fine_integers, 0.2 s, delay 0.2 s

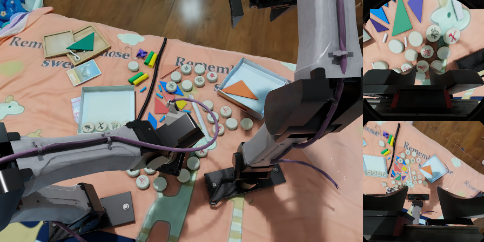R 276 -253 319, 45 -2 -89, -2 -100 1, 87. L 82 -12 37, 28 -21 -94, -52 -86 3, 36. Camera -123 4 716, 43 -11 -90, -24 -97 0
27595,-25324,31922,30426,-212,7317,8700,8155,-1230,3723,28647,-7874,5024,3571

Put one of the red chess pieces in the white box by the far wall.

27593,-25320,31937,30424,-212,7329,8700,11578,67,7010,27523,-10355,6002,0
